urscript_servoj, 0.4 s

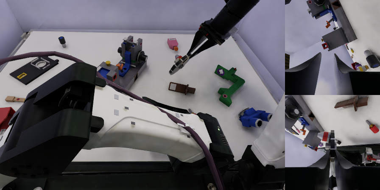R joints 2 107 101 -79 -24 48, 342 -202 178, 7 41 -91, -71 -62 -33, 9. L joints -86 137 106 -82 -73 -4, 189 -56 115, 94 19 -27, -32 29 -90, 30. Camera -85 -25 483, 64 -4 -76, -3 -100 3
servoj([0.0311, 1.8753, 1.7606, -1.3721, -0.4219, 0.8460]) # right
rq_move(230) # right
servoj([-1.5035, 2.3945, 1.8549, -1.4295, -1.2719, -0.0654]) # left
rq_move(172) # left

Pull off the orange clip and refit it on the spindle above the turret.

servoj([-0.0513, 1.7413, 1.7722, -1.3087, -0.2846, 0.4608]) # right
rq_move(255) # right
servoj([-1.3669, 2.4139, 2.1306, -1.4640, -1.0855, -0.0825]) # left
